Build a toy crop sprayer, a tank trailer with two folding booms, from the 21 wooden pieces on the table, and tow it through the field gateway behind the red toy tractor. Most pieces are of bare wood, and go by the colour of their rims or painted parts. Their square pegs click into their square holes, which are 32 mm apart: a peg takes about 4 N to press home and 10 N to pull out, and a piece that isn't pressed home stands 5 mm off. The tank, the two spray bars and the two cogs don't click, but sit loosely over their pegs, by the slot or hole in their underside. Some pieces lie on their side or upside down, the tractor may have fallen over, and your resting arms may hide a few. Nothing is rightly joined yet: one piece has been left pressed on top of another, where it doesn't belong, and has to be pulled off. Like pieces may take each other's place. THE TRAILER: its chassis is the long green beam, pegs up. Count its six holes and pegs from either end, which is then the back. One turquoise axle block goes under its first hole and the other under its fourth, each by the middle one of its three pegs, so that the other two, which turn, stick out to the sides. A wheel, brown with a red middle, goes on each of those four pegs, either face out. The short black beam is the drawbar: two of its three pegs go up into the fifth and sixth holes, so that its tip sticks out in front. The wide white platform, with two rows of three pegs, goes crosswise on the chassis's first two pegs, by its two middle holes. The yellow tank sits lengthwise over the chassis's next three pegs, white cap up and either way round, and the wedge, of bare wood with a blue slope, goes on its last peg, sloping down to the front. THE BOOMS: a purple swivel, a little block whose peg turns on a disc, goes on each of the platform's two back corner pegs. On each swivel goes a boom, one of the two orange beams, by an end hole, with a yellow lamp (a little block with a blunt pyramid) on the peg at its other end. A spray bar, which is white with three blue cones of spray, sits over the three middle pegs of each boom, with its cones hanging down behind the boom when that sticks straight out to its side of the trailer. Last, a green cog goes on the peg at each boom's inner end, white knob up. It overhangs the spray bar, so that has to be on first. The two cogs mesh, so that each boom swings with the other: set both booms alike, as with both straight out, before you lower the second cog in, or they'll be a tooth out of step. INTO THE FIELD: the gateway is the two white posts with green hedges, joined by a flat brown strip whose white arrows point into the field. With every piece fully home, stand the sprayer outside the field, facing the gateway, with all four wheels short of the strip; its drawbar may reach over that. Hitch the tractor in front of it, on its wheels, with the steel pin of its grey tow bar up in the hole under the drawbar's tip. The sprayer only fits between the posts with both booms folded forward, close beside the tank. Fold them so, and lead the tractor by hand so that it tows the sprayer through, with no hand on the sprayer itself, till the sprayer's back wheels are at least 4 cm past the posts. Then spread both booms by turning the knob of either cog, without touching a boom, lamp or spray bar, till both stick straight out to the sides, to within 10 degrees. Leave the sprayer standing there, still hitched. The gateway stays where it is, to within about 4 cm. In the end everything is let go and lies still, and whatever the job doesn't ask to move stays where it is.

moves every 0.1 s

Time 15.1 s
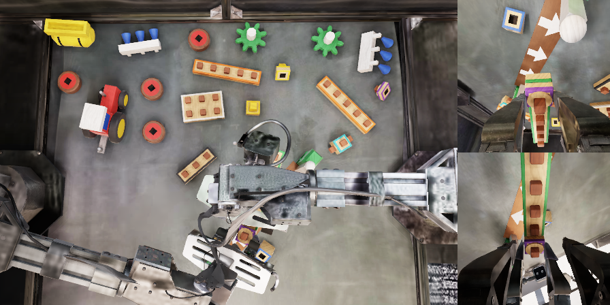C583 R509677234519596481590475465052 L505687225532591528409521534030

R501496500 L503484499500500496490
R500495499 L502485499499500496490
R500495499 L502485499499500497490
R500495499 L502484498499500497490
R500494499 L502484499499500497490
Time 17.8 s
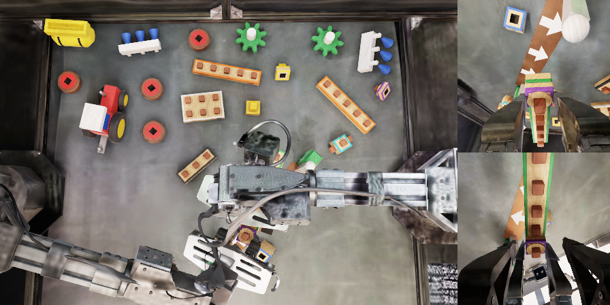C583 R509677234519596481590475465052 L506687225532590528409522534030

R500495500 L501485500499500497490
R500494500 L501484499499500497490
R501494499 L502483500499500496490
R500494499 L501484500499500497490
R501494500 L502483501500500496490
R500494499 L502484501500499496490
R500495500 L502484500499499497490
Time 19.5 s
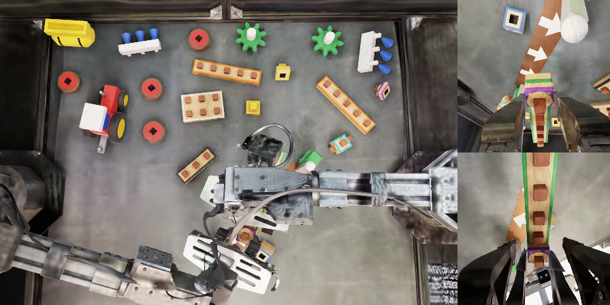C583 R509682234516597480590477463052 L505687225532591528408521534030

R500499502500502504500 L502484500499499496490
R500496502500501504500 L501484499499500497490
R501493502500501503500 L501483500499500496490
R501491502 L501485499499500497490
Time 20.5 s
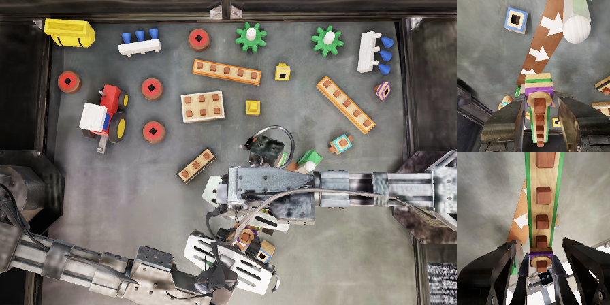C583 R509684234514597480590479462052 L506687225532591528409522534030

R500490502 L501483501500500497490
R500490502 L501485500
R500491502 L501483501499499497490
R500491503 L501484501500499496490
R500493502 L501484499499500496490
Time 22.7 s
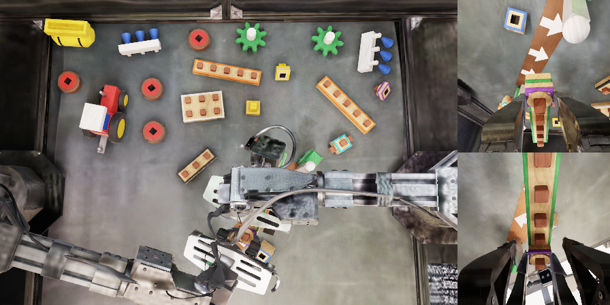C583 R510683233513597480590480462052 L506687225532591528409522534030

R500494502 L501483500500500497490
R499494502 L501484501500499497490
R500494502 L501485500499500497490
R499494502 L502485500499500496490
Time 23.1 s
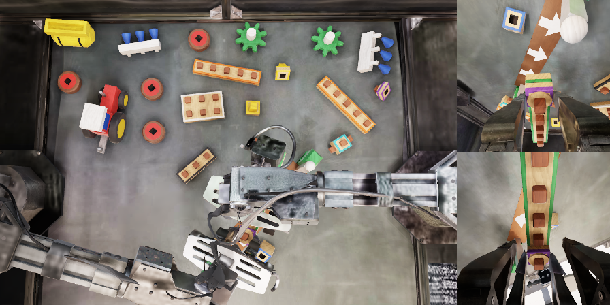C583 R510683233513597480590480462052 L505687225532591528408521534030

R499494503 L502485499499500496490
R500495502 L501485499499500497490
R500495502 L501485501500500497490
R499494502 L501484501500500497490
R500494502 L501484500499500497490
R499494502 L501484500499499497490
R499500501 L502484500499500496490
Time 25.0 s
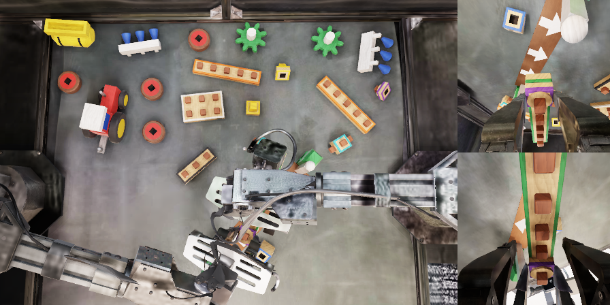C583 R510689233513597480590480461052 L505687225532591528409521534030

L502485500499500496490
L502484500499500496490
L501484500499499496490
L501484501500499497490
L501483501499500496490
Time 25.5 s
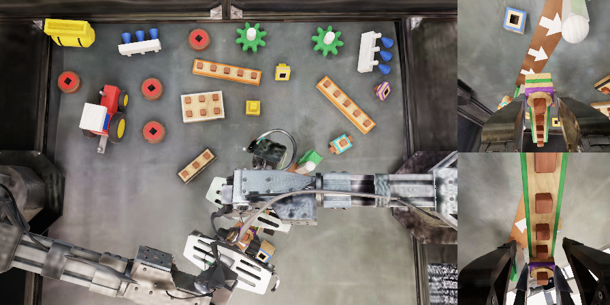C583 R510689233513597480590480461052 L505687225532591528409521534030

L502485500499500496490
L501485500499500497490
L500485500
L500484501500499497490
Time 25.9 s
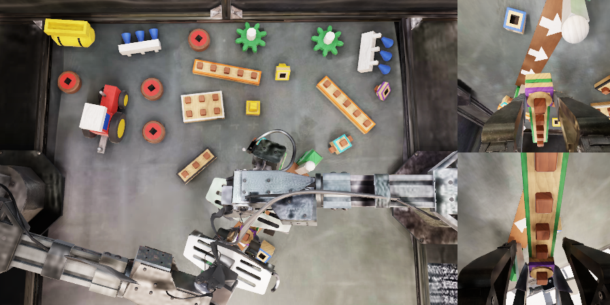C583 R510689233513597480590480461052 L505687225532591528409521534030

L502483500500500496490
L501484500499500496490
L502483500499500496490
L501485500499500497490
L500485501499499497490
L501484501499499497490
L500485501499499497490
L502483500500500496490
L501484500499500497490
L501485500499499497490
L502483500499499496490
L502484500500500496490
L502484500499500496490
L501485500499500497490
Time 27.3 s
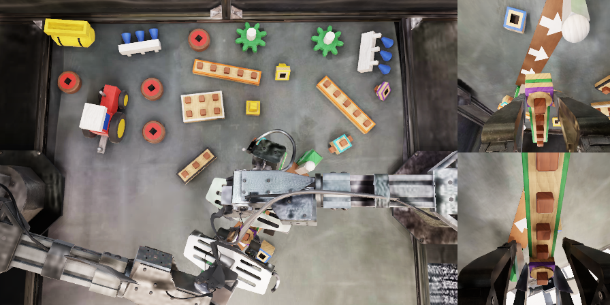C583 R510689233513597480590480461052 L506687225532590528409522535030

L501484499499500497490
L500483501499499497490
L501484500499499497490
L501485500499500497490
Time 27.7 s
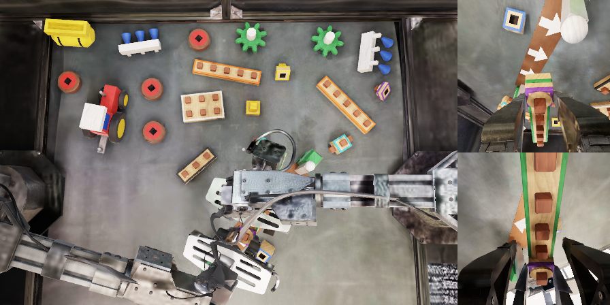C583 R510689233513597480590480461052 L505687225532591528409521534030

L502484501499499496490
L502484500499499496490
L502484502500500496490
L502484501499499496490
L502484500499500496490
L501484500499500496490
L500485501500500497490
L500484500
L501484501500499497490
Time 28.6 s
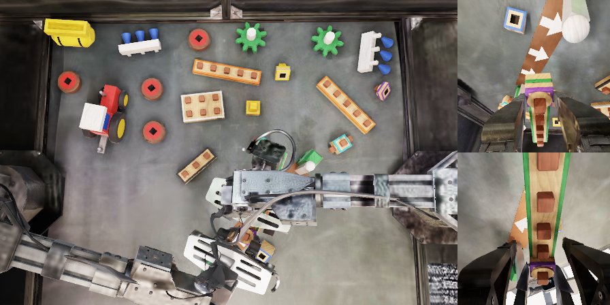C583 R510689233513597480590480461052 L506687225532591528409521535030

L501484500499499497490
L502484500499500496490
R501501500 L502485499499500496490
R501503500 L502485500499500496490
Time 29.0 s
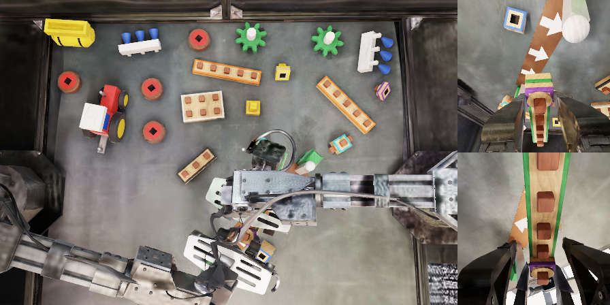C583 R510689233512597480590480461052 L506687225532590528409522535030

R501502500500500499460 L500485501499499497490
R501502499500500499460 L500484500499499497490
R502502499500500499462 L500485499
R500503500500500499469 L502483499499500496490
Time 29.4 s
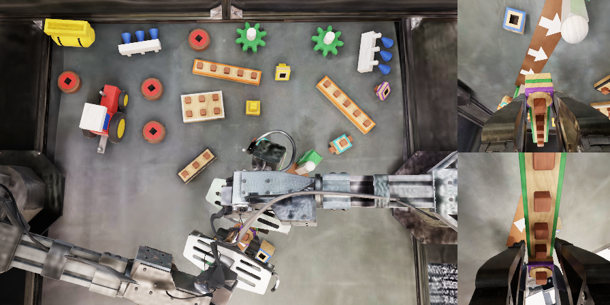C583 R510689233513597479590480462031 L505687225532591528409521534030

R500502500500500499469 L502484500500500496490
R501502500500500499469 L501485500499500497490
R500502500 L502484502499499496490
R501502501 L502483500499500496490
R499502501 L501484500500500497490
L502485500499500496490
R500502501 L502483500499500496490
R500502501 L502484501500500497490
R500502500 L502484501499499497490
L501485500500500497490
R500502501 L502483501499500496490
L502484501499499496490
R500502500 L501484501500500496490
L502484501500500496490
L502485500499500496490
R501502501 L502483501499500496490
L502483501500500496490
L502483501500500496490
R501502501 L502483501500500496490
L500477500499500496490
L500471499499500496490
L499467499499500496490
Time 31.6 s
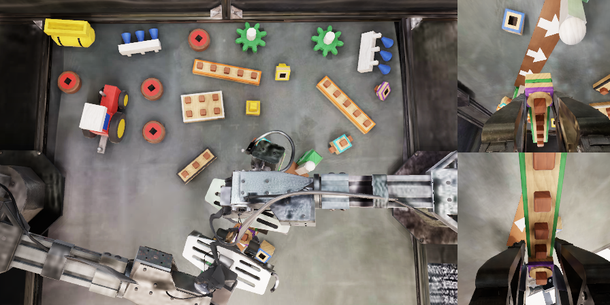C583 R510689232513597479590480462031 L505687224531591528408520534030

L499464499499500495490
R502501500 L500460500499500494490
R503502501 L500457499499500493490
R503503501 L500454499498500493490
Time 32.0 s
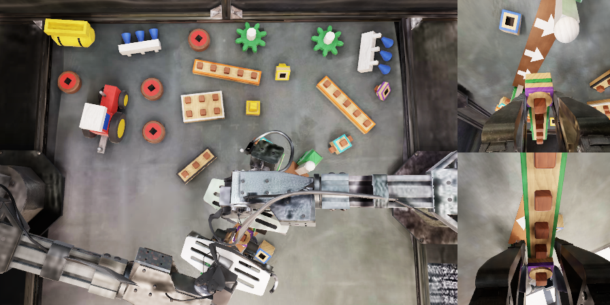C583 R509689232511597479590481461031 L504687224529591528408518535030

R505504501 L499451499498500493490
R505503501 L499449499498500492490
R506505502 L499445499498500491490
R506507502501499497490 L500444500498499490490
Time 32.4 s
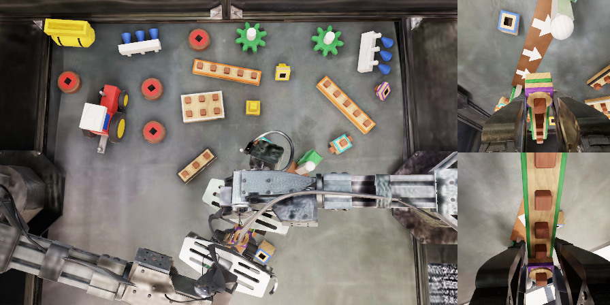C583 R508687232509597479591483461031 L503685224527592528408516535030

R507509502501499496490 L499441500498499490490
R507510501501500496490 L501442499498500490490
R508512502501500495490 L501445499498500489490
R509513503501499494490 L502448500498500489490
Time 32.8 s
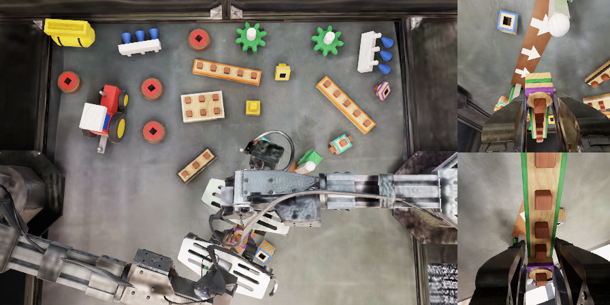C583 R507686232507597478591484461031 L502683224526592528407515535030

R510513503502499494490 L502449500498500489490
R510513502501499494490 L502448500498500488490
R509513502501499495490 L502449500498500489490
R509513503502499495490 L502449501498500489490
R509513503502500494490 L502449500498500489490
R510513503501499494490 L501449500498500489490
R509514503502499494490 L502449500498499489490
R510514503501500494490 L502450501498499489490
R510514503501499494490 L502449501498500489490
R510514503502499494490 L502450500498500489490
R510513502501499495490 L502449500498500489490
R510514502501499494490 L502449500498500489490
R509514503502499494490 L502449500498500488490
R510515504502500494490 L502451500498500489490
R509514502501499494490 L502450500498500489490
R510514502501499494490 L501450499498500489490
R509514502501499494490 L502450499498500489490
R509514504502500494490 L502450500498500489490
R509513503502500494490 L501451501498500489490
R509513503502499495490 L502451500498500489490
R510514502501499494490 L502450499498500489490
R509514503501499494490 L502450500498499489490
R509513504502500495490 L501452500498500489490
R509515503502500494490 L502450500498500489490
R510514503502499494490 L501452500498500489490
R510515503501499494490 L502450501499500489490
R509514503501499495490 L502449500498500488490
R509514504501500494490 L501450499498500489490
R509513503502500495490 L502450500498500489490
R509515503501499494490 L502450501498500489490
R509514503501499494490 L501451500498500489490
R510515503502500494490 L502450500498500489490
R509513503502500494490 L501452500498500489490
R509513504501499495490 L503450501498500489490
R509513503501499495490 L502450500498500489490
R509514503502499495490 L501451500498500489490
R509514503502499495490 L502450500498500489490
R509513503502499495490 L500500500500500500490
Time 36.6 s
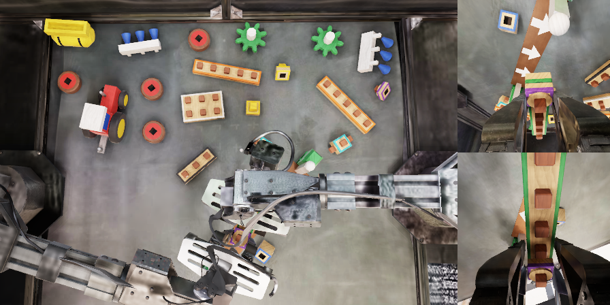C583 R507685232508597478591484461031 L502683224526592528408515535030

R510514504501500494490
R509513503501499495490 L500497500
R507508502501500496490 L498489499
R507506503501500497490 L498486499
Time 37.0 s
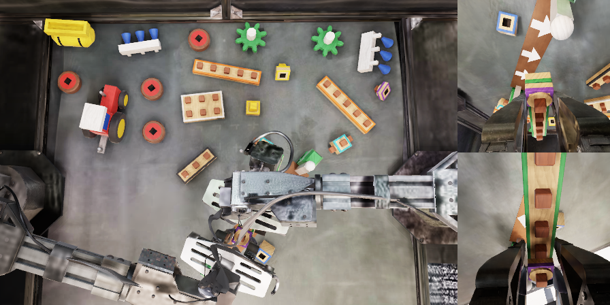C583 R508688232510597479591482462031 L503685224525593529407514535030

R507506502501500497490 L497484500
R506505503501500497490 L496479499
R506505502501499497490 L495476499
R507506502501500497490 L494474499
R507506502500500496490 L495470499
R509506502501499496490 L494467498
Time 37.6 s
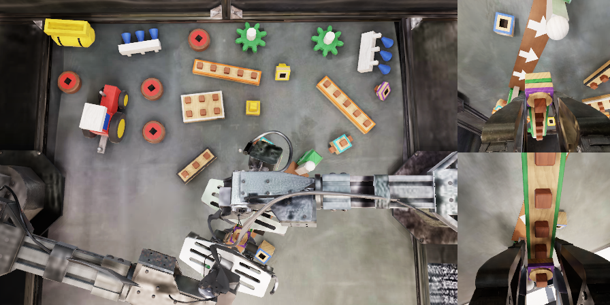C583 R507688232509597479591484461031 L502685224523593529407512535030

R509506502501499496490 L496468498499500496490
R511506501501499495490 L496469498499500496490
R510508501501499495490 L497470499499500496490
R510508502501499495490 L497469497499500495490
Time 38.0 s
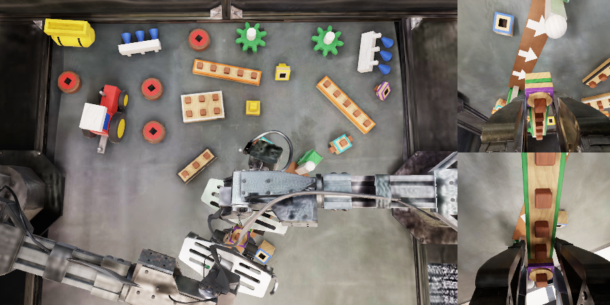C583 R507687232508597479591484461031 L502684224523593529407512535030

R510508502501500495490 L497470498499500496490
R510508501501500495490 L497469499499499495490
R511509502501499494490 L497470497499499495490
R510508502501499495490 L497470498499500495490
R510509503501499495490 L497470499499500495490
R510508502501499495490 L497472498499500496490
R510509501501499495490 L497471498499500495490
R511508501501499495490 L497472499499499496490
R511509502501499494490 L497471499499500495490
R511509503501499495490 L497471498499499495490
R511509502501499495490 L497471499499500496490
R511510502501499494490 L497472498499500495490
R510509502501499495490 L497471498499500495490
R510508502501499495490 L497472498499500495490
R510510502501499494490 L497471498499500495490
R511509502501499494490 L498472498499500495490
R511509502501499495490 L500500500500500500490
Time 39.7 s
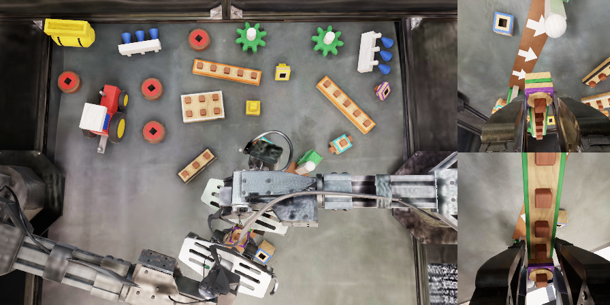C583 R507687232508597479591484461031 L502684224523593529407512535030

R511509503501499495490 L500500500
R510509501501499495490 L499497499
R508504499500499496490 L497491499
R508502500500499497490 L496491497
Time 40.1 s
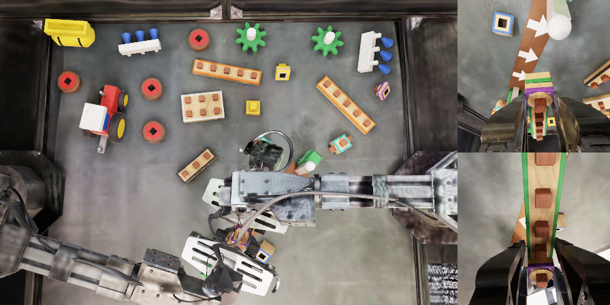C583 R508689232510597479590482461031 L503686225522593530407511535030

R507502501500499497490 L497490498
R508502500500499496490 L495486498
R507502501500500497490 L495482498
R507502500500499497490 L494479498
R508504500500500496490 L494477498
R509503501500499496490 L493474498
R509503500500499497490 L494470498
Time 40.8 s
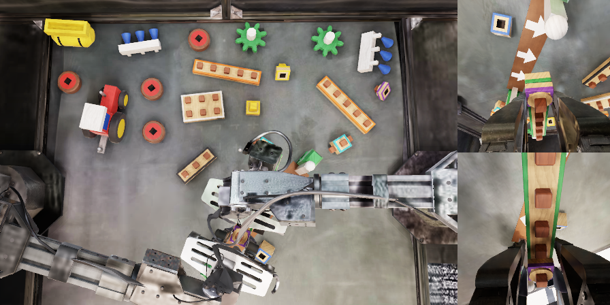C583 R507688232509597479591483461031 L502685225521593529407510535030

R509503500500499496490 L493473498
R510505500500499496490 L494474498
R510506502501499495490 L495475497499500497490
R511506500500499495490 L495475498
R511507501501499495490 L495475498
R511506501501499495490 L495475499
R510506500501499495490 L495474499499500497490
R511507501500499495490 L495475498499500497490
R510506502501499495490 L495475498500500497490
R510506501501499495490 L495475499
R510506501501499495490 L494475499
R511506500501499495490 L496475498499500497490
R511506502501499495490 L495475499499500497490
R511507500500499495490 L495476498
R511506501501499495490 L495476498499500497490
R510507501501499495490 L495475498499500497490
R510506501501499495490 L495475498499500497490
R511507501500499495490 L495475498499500497490
R511507500500499495490 L496475498499500497490
R511507500501499495490 L500500500500500500490
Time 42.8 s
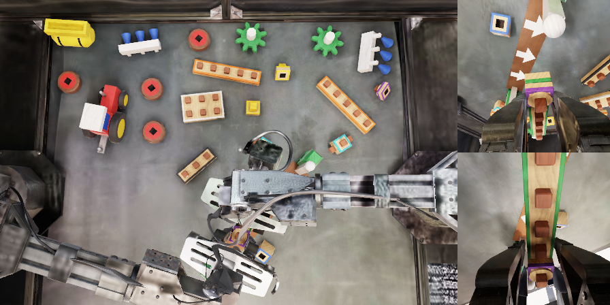C583 R507688232508597479591484461031 L502685225520593530407509535030

R510506500500499495490 L500500500
R510506501501499495490 L499497499
R509502499500499497490 L496494498
R508501499 L497492498
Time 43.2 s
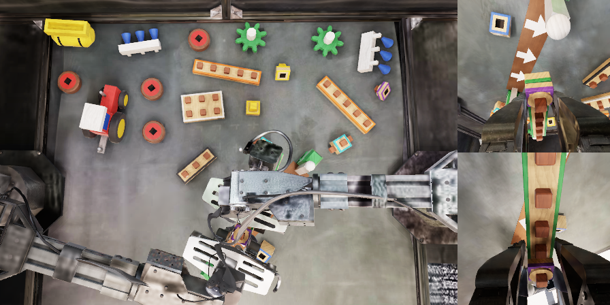C583 R508689233511597480590482461031 L503687225520593530407509535030

R508500499 L496492498
R507500499 L496491498
R507500499 L496491498
R498496501500499500490 L494483499497499492490
R488490505499499502490 L494473502494499483490
R475487510499500505490 L481470508495499488490
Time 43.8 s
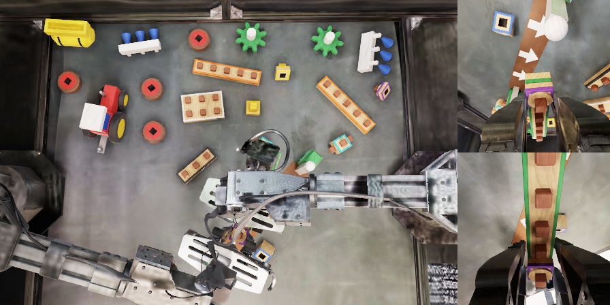C583 R507689233511597480591482462031 L502686225525593528407515535030

R466487515500500507490 L469471512497500496490
R472490514500500507490 L474475511
R470492515500500507490 L473473512499499500490
R466493517500500507490 L468471515499500502490
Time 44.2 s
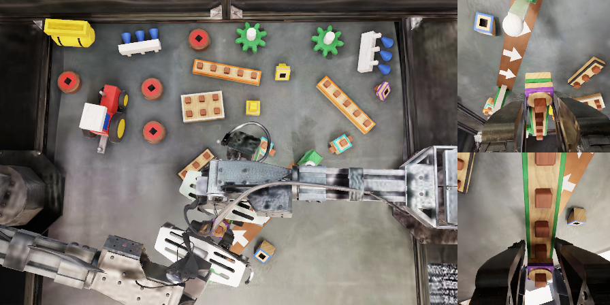C583 R496686236504598479592488462031 L491683228523594527407513534030

R468493515500500507490 L471471513
R471500516501500506490 L474469514499500500490
R474505513500500505490 L478466513499500499490
R480508513501500504490 L482466512499500499490
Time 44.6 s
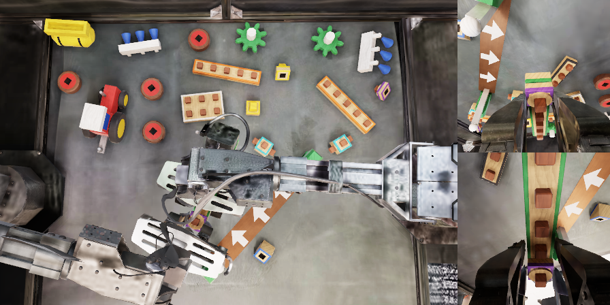C583 R485685239496598478593495463031 L481681232514595526406505535030

R489515510 L492463510499501496490
R496522507501500499490 L500461508499501493490
R499522504 L503461506499501491490
R503526504501499496490 L507458506500501489490
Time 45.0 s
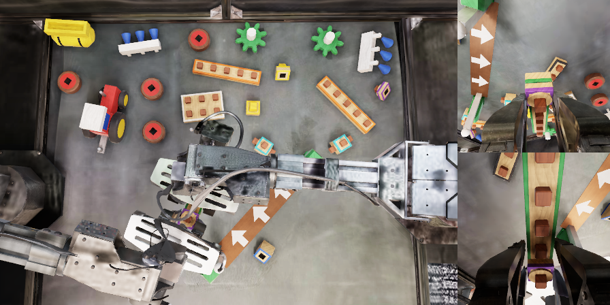C583 R482685240492597478593500462031 L478680233510596526406500535030

R504528504501499495490 L508456506500501489490
R504530504501499495490 L509454507500501488490
R506531504501499494490 L511453506499501488490
R506534504501499494490 L511452506499501487490
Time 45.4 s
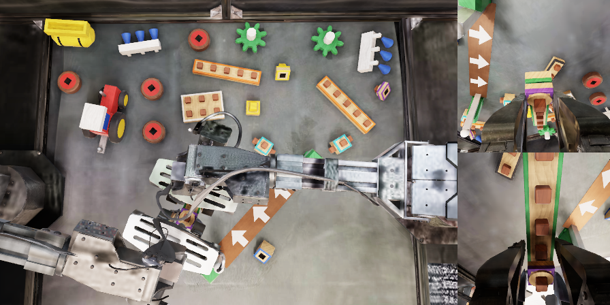C583 R481685240490597478593501463031 L477679233509596526407499536031

R507536505502499493490 L511451506499500487490
R502513502 L504469503499500493490
R500502502 L501480504500499496490
R500498502 L501484503500500496490
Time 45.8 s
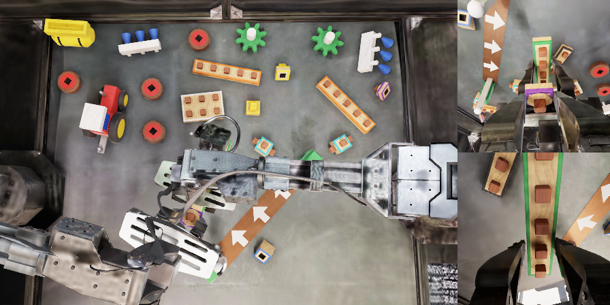C583 R483696241498598480593494463031 L480670234517595525407507537030

R500498502 L501485503499500496490
R501497502 L501485503499499496490
R501497502 L500485503499499496490
R501497503 L500486503499499497490
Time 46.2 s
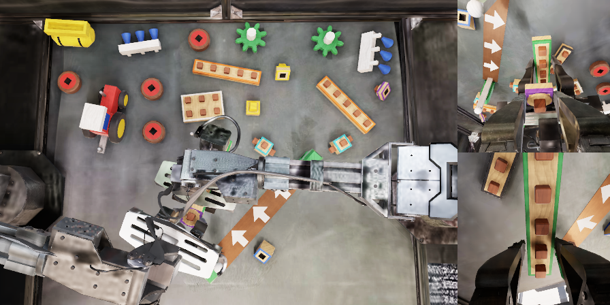C583 R483697241498598480593494463031 L480670234518595525407507537030

R500496502 L501484503499499496490
R500496501 L501485503499499496490
R501496502 L500486502499499496490
R500495502 L500486503500499497490
R500496502 L499486504500499497490
R500495501 L500485502499500496490
R501496502 L500487502499499496490
R499495502 L500487502499499497490
R500495502 L500486502499499496490
R500496501 L499486503499499496490
R500496502 L499487503499499497490
R500495502 L499486503500500497490
R514495507 L499487503499499497490
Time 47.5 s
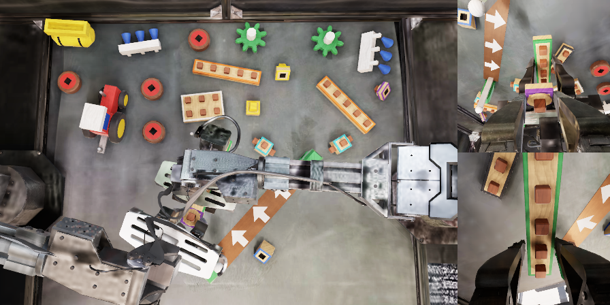C583 R483697241498598480593494463031 L481670234518595525407508537030

R528494512 L499486503499499497490
R523489512500500502490 L500486503500499497490
R523477506501499502490 L500486503499499496490
R527470497502497502490 L500487502499499496490
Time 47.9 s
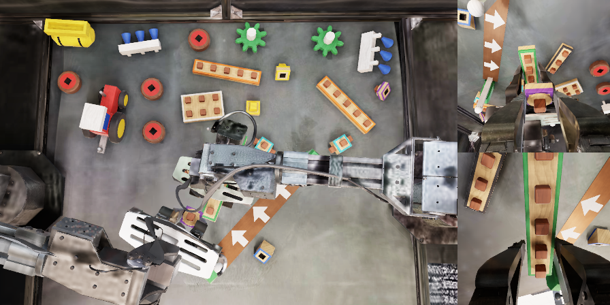C583 R493697243501598480593492465031 L480670234518595525407507537030

R525470492501496503490 L500487502499499497490
R524469483501495503490 L499486503499499497490
R523469477502494502490 L499486503499499497490
R522469475502493502490 L501486503499499496490
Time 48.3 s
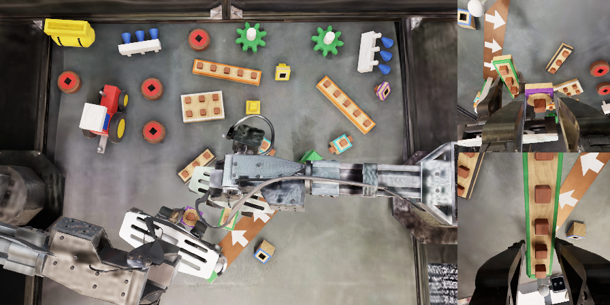C583 R501689238501598482595493471031 L480670234518595525407507537030

R525474473502492502490 L500486503499499496490
R528480472503492502490 L500487503500499497490
R528483473503492501490 L499487502499499497490
R529487472502491501490 L489489494
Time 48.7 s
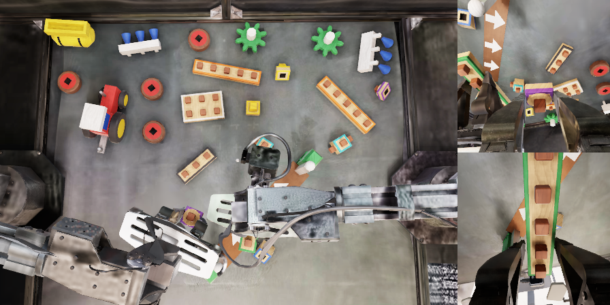C583 R509684230502599485598494479031 L480670234518595525407507537030

R532491474503491502490 L479493487499500498490
R532493476503491502490 L472494482
R533495478502490502490 L475502483501501499490
R535497479502490502490 L480507485501501498490
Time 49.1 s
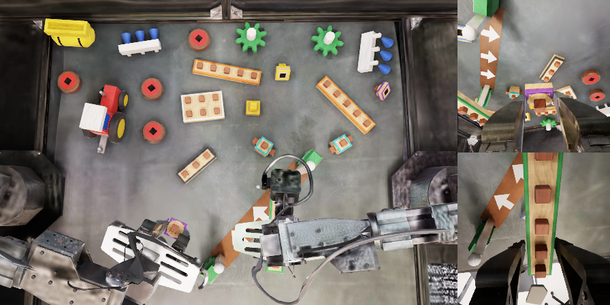C583 R521683221504599488599495491031 L473671229517595525407507537030

R533499480502491502490 L483511489501501498490
R532504483502490502490 L497516498502502497490
R532510485502490502490 L510520508503503497490
R531514486502491502490 L518525514504502498490
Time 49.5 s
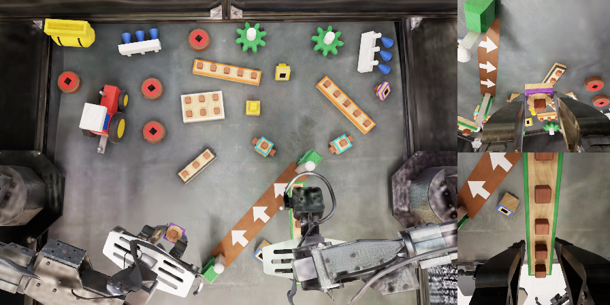C583 R534685215504600491600496503031 L472680227519594528409506541030

R521510491502494502490 L513517514
R519514493501494502490 L513517515503502499490
R521523494501494501490 L516522515503503499490
R523527493501493501490 L519525517503503499490
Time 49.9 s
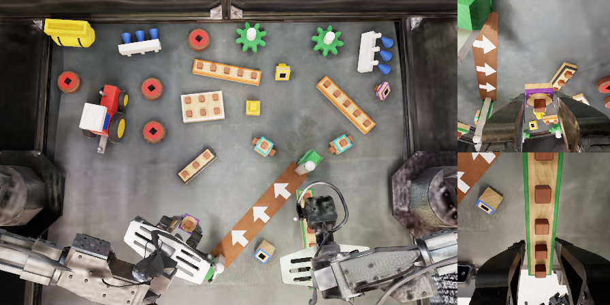C583 R542692212504600493599497511031 L478690231520593530410505544030

R524529493501492501490 L518526519503503499490
R524530496502493502490 L517527520503504499490
R524531497502493501490 L516526519503504499490
R524531498501493501490 L514527518502504500490
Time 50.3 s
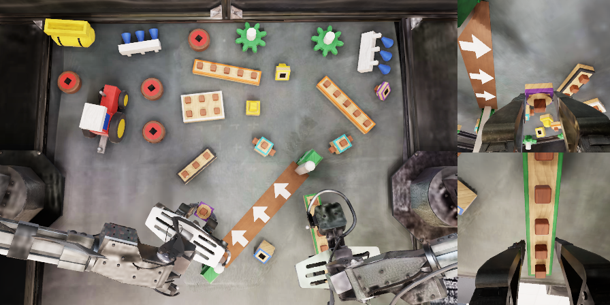C583 R549701211503600496598498518031 L483700236521592532412503548030

R522528500501494500490 L511524515502503500490
R519525501501495500490 L509520514501503499490
R517521501501496500490 L507515512
R513516501501497500490 L505509510501501499490
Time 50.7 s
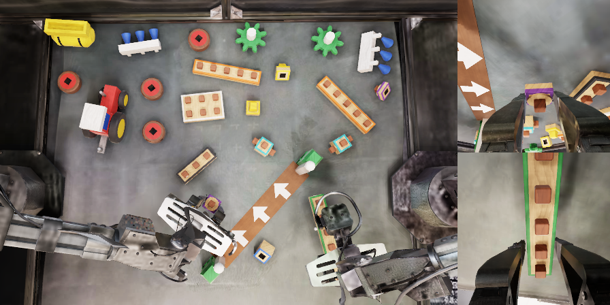C583 R556710211503600497597498524031 L487711240522592533414502551030

R508514501 L502507507
R506514501 L501505504
R503513501 L501503503
R503513501 L501502505
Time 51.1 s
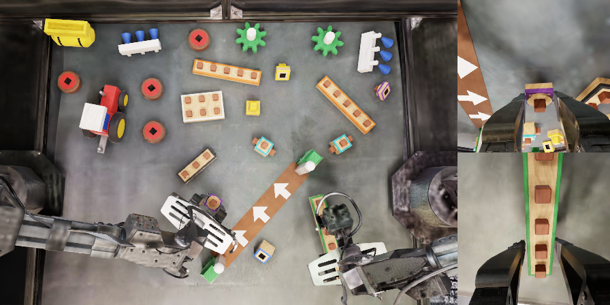C583 R557714211502600497597499525031 L487715240521592533415501553030

R503512501 L501502504
R505512501 L500502505
R505512500 L500502504
R505509501 L500498505
